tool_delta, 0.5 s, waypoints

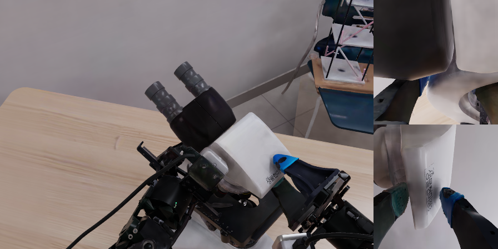R 127 482 331, -67 -7 74, 6 -100 -4, 30. L 21 532 402, 39 17 91, 73 54 -42, 31. Camera 798, 0 76 65, 100 0 0

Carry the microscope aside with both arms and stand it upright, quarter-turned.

R506522534506501500470 L499476506498501491469
